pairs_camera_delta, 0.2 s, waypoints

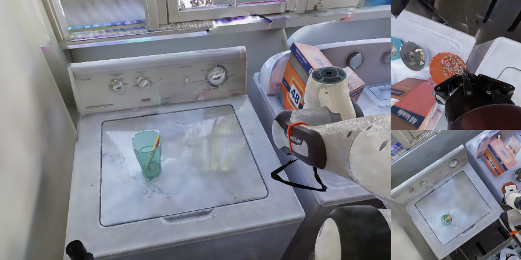R 359 81 903, 22 59 78, -82 54 -17, 4. Camera 804, 0 -68 -73

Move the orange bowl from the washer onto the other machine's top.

position x=+30 y=+11 z=+8 rotation rx=+2.1 ry=+3.7 rz=+3.4 grip=-4
